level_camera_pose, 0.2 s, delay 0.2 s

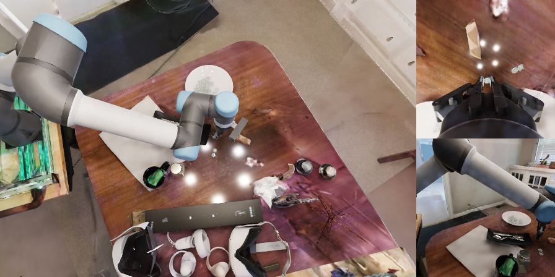R 58 913 286, 0 100 0, -57 0 -82, 16. Camera 948, 0 96 27, 100 0 0
R515728321500600500443500418016

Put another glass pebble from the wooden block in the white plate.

R514723323500600500443500418000
